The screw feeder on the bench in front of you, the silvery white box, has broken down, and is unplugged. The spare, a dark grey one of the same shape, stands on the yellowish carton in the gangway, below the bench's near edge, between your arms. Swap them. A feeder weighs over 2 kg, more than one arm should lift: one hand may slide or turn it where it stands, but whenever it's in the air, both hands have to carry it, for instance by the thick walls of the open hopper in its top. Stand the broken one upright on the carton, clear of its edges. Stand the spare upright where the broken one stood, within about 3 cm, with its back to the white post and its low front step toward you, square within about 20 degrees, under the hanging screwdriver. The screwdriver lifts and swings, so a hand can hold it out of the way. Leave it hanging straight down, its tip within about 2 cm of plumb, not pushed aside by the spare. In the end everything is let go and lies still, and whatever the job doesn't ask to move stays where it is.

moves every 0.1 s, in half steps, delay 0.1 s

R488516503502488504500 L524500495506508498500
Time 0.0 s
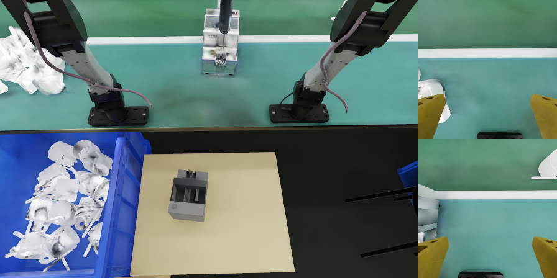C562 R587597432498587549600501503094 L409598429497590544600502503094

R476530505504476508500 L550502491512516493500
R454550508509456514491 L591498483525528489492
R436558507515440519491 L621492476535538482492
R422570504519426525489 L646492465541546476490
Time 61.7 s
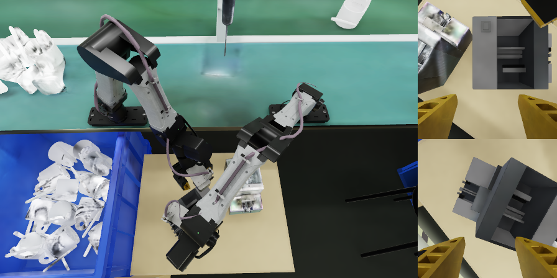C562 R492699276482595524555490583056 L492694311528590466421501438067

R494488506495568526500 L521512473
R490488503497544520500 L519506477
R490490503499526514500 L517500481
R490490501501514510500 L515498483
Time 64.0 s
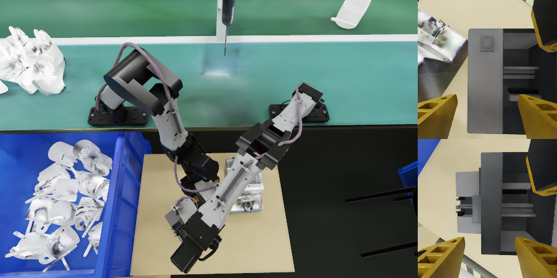C562 R490707277477594527578501562056 L499706304530589465422502438067

R490556537504500496500 L511542485
R496542532506500496500 L506526492
R499528526506498496500 L500512498
R497514520
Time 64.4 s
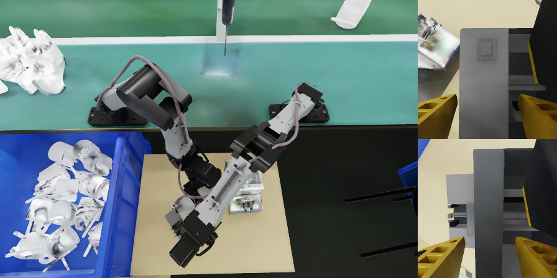C562 R489713279478593528578499562056 L500711302529589466422502438067

R495508516
R495508516
R495508516
R497506514
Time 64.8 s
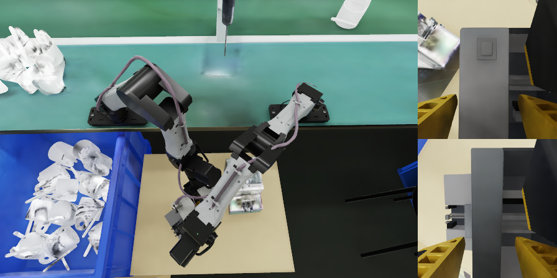C562 R488713280478593528578499563056 L500711302530589466422502438067

R499504512
R500502504
hold
hold
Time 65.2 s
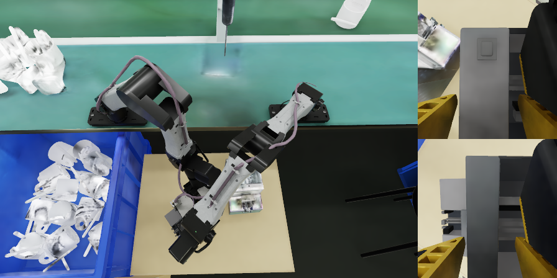C562 R488714282479593529578498563056 L500711302530589466422502437067

hold
R500500500500500500460 L500500502500502500460
R500498498498500500460 L500502502500502500460
R500498498498500500465 L500502500500502500460
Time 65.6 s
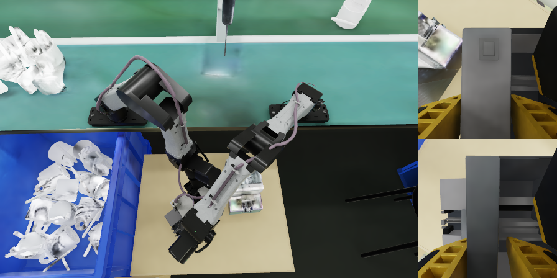C562 R487714281477593528578500563025 L501711302530589466422503437045

R506498504502500496476 L496500498498502502460
R506498504502500496476 L496500498498502502460
R506500502500500498476 L496500498500502502460
R504498502 L496500498
R506498502 L496500498
R506498504
R506500504 L496500498
R506500504
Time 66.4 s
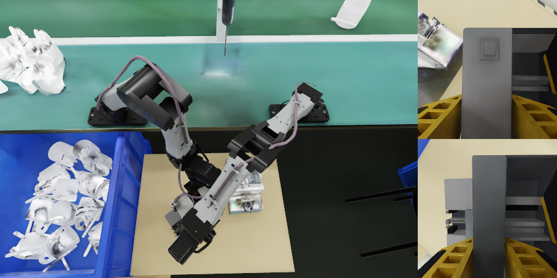C562 R487714281477593528578500563025 L501711302530589466422503437045

R506498504
R506498504 L496500498
R506500504
R506482504 L498484498
R506464504 L498466498
R506438504 L498442498
R506414502 L502418496
R508380498 L505386488494506494490
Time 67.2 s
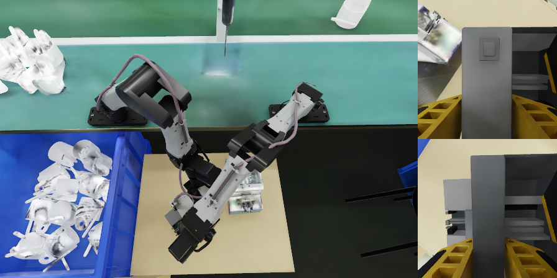C562 R488713283478593531576497565025 L500710305528592473424504435045

R507352486492504500490 L507362478486506495490
R501322474484506505490 L502340464476508497490
R498306464478504507490 L500326456470508500490
R502300470478502507490 L502320462468504500490
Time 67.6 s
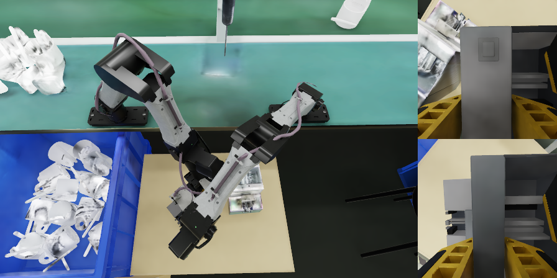C562 R490699287480591536575490565025 L502694309531593480425511435044

R507302478478500507490 L508316468468502498490
R513304489480498507490 L515316479470500496490
R518306499480496505490 L517316487470498496490
R519308511480492505490 L518318499470496494490
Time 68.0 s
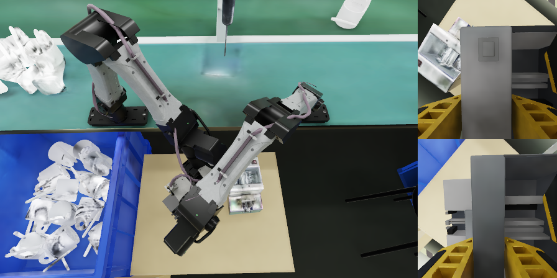C562 R491678290479591536574491567025 L502673312531593480426510433044

R521312519480490505490 L516318509470492494490
R521316529480486505490 L515324521472488493490
R522320539482482503490 L514326533472486493490
R523328553482480503490 L513334549472484491490
